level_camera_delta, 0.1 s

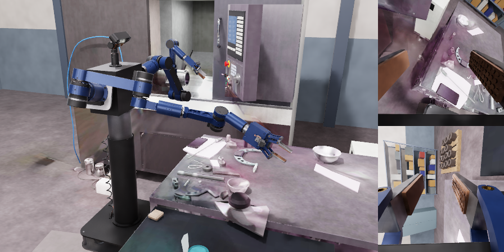R 378 552 1182, 74 36 -58, -37 92 10, 39. L 107 462 2238, 72 64 -28, -1 -40 -92, 75. Camera 866, 0 34 94, 100 0 0

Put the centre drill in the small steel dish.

R470532540515515507501 L500500500
